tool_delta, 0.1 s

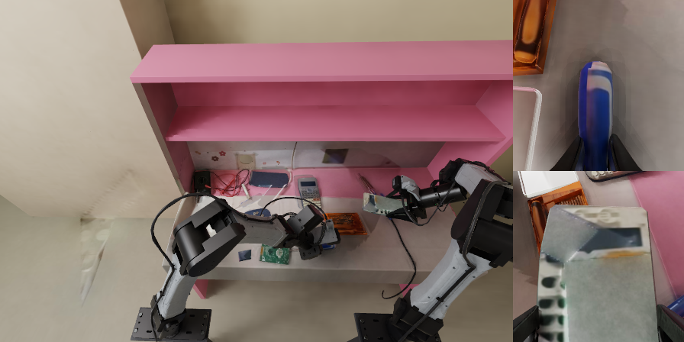R 427 692 442, -66 72 21, 30 -1 96, 72. L 190 785 345, 60 79 12, 13 6 -99, 17. Camera 801, -2 75 66, 100 2 0

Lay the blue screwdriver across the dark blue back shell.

R500500500500500500496 L524504508495504508494
